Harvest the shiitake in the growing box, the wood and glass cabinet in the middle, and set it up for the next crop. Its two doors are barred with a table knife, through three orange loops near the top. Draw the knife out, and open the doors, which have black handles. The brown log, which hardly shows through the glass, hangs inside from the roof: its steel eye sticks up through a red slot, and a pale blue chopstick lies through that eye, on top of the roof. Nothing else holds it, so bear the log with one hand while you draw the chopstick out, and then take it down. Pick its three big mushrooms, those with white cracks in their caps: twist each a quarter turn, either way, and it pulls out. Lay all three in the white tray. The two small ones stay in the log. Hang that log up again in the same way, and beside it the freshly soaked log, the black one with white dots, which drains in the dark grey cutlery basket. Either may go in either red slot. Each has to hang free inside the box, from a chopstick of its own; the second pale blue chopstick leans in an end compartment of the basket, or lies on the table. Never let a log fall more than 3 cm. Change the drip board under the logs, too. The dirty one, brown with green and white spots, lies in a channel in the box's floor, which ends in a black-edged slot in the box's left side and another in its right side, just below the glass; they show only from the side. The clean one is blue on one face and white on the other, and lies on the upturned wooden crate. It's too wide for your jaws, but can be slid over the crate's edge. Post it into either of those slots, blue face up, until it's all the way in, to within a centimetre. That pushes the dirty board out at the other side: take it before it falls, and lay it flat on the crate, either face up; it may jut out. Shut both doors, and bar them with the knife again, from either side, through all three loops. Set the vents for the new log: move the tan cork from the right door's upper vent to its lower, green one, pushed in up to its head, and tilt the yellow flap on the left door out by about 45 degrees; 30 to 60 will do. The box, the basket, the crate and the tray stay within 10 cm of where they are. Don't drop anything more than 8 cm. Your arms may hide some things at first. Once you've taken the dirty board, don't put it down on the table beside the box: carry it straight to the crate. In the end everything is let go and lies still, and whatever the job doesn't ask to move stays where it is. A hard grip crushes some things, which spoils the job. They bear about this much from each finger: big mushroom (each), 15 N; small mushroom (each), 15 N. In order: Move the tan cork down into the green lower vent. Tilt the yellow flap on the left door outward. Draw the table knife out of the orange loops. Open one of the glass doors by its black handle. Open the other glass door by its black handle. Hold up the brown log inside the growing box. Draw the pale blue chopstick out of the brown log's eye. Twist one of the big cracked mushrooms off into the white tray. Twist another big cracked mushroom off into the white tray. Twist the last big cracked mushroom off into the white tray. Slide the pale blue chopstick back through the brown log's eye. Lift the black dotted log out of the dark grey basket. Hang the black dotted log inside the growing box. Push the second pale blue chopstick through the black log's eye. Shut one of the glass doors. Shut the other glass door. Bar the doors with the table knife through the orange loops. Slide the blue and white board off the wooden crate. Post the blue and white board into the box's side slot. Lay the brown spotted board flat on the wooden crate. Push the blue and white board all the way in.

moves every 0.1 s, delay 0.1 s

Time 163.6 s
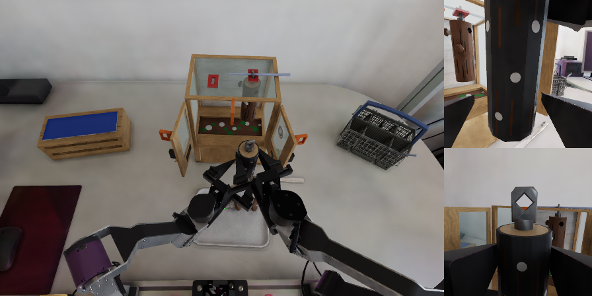C558 R516630331466501594594497534052 L520657331564500577577498436087

L499513500498500504500
L499513500498500504500
L498513499497500503500
L498513499497500503500
L499513500498500504500
L499513500498500504500
L499513500497500503500
L498513499497500503500
L498513499498500504500
L501514500499500503460
L504515501500500502460
L506518501501501503460
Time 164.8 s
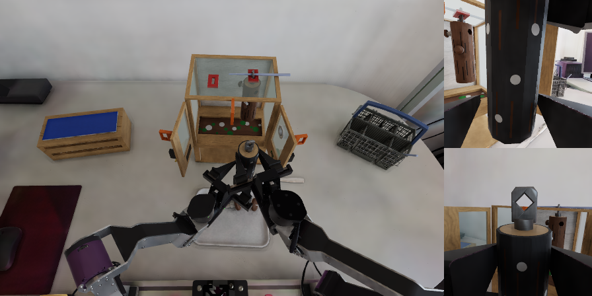C558 R516630331466501594594497534052 L520657331564498577577498436063

L503518501499500503460
L501517501498500504460
L500515501498500504460
R499498499 L500515500497500504460
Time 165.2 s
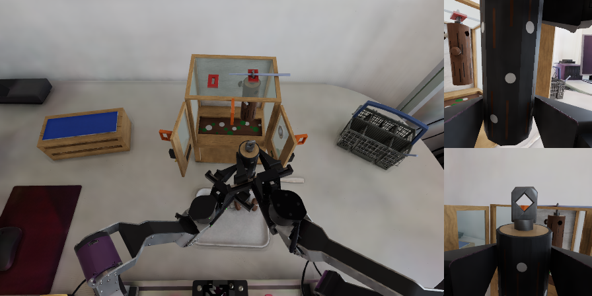C558 R517631331467501594594496533052 L521657331564495576576499435052

L500515500497499504490
L500515500497500504490
L499515501497499505490
L499515501497499505490
L499515501497499504490
L499515501497499504490
L499515501497499504490
L499515501497499504490
L499515501497499504490
L499515501497499504490
R499499500501499500531 L499515501498499504490
R499499500501499500531 L499514502498499504490
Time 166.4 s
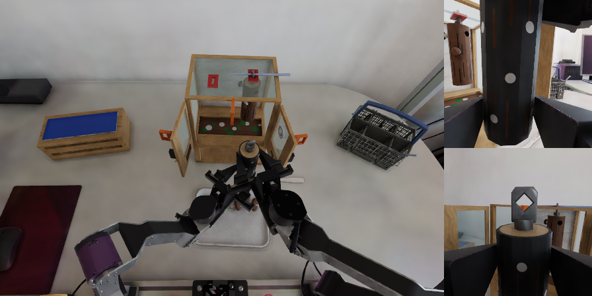C558 R516630331466501594594497534054 L521658331564495577577499436052

R500501501500500500524 L500513500498500504490
R503509502498502497506 L500502499
R503511502498502497500 L500497499
R503511503498502497500 L500497499
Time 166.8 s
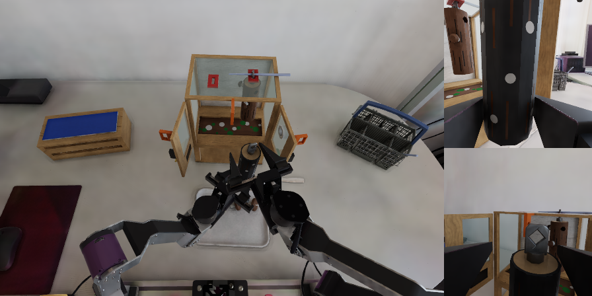C558 R515627330464497593593498536081 L521663331564501577577501436052

R503511503498502497500 L500497499
R504511503497502497500 L500497499
R504511503497502497500 L500497499
R509512489498502497500 L500497499
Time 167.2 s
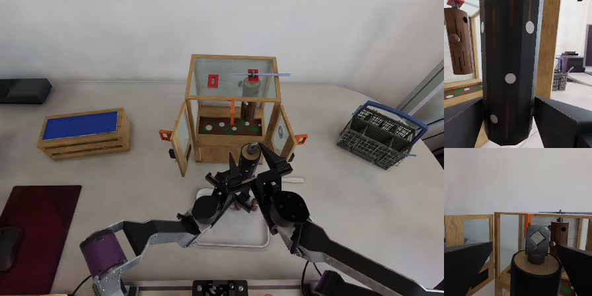C558 R515627330464497593593499536081 L521663331564501577577501436052

R514511475498502497500 L500497500
R517511467498502496500 L490501506500494500490
R517511466498502496500 L480504512500487500490
R526514484494502492500 L479506512500486500490
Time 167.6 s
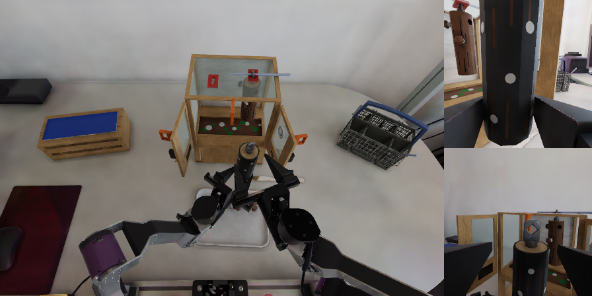C558 R519627320464497593593500536081 L519663333559501581581501441052

R535517501491502488500 L482507510499488500490
R540515510491504488500 L485508509499490501490
R540512510491505488500 L485507509499490501490
R541513511490505487500 L484507510499489501490
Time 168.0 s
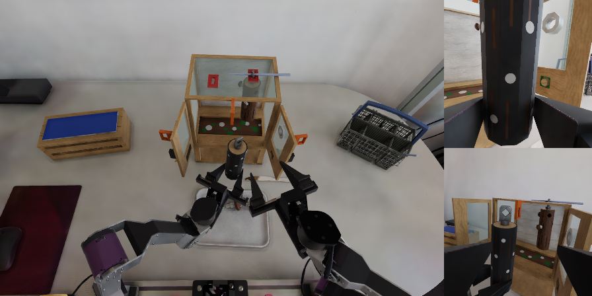C558 R530631319464511593593492536081 L511664337544501590590501455052

R540513510490504488500 L485507509500489501490
R541513510490505488500 L487506509500489500490
R542515511489505487500 L487506509499489500490
R540515510489505488500 L489506508499490501490
